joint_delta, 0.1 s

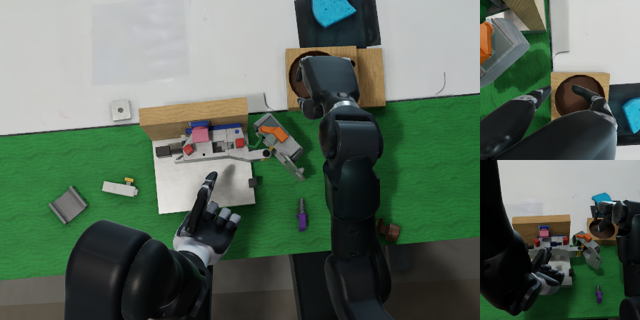R joints -52 4 -12 13 -91 11 68, 565 -93 93, 2 23 -97, 100 -1 2, 28, tips 6 96 172, 8 142 187, -6 94 121, -25 98 124, -43 98 120. L joints -124 12 -146 -38 99 -16 -34, 420 59 154, 96 -30 0, 1 3 -100, 21, tips 5 116 163, 5 163 167, 14 113 108, 34 116 106, 51 119 104. Camera 306 23 1218, 13 -1 -99, -5 -100 0

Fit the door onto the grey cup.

R498516481510494493495506t500500500i500500500l500500500 L500500500500500500500499t500499500i500501500
